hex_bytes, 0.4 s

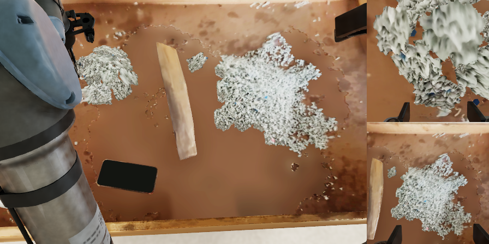R 292 334 333, -3 87 49, 100 -1 8, 88. L -310 739 568, -1 100 0, 33 0 -95, 73. Camera 767, 3 89 46, 100 -3 0

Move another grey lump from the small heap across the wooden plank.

8008008008008008000008977F680D8008008002D6
